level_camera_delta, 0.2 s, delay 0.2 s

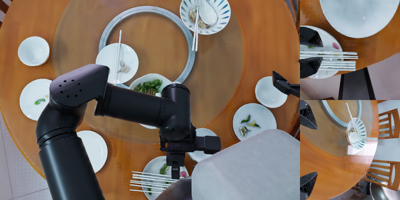R 431 787 272, -32 58 75, 92 0 39, 92. L 91 935 -73, 8 86 -51, -10 -50 -86, 21. Camera 1002, 0 98 20, 100 0 0

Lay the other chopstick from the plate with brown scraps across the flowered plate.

L501475514499500500523
